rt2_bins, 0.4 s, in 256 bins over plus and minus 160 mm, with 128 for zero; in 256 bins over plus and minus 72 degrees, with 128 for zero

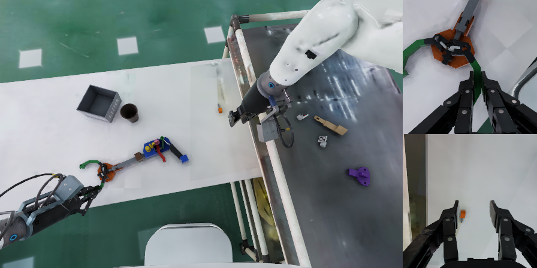R 391 -163 182, 2 10 -99, -31 95 9, 41. L 177 337 52, 38 -31 -87, -64 -77 -1, 10. Camera 138 0 809, 32 -6 -95, -2 -100 5

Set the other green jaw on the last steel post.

0 128 128 128 128 128 128 145 127 129 122 128 129 128 255
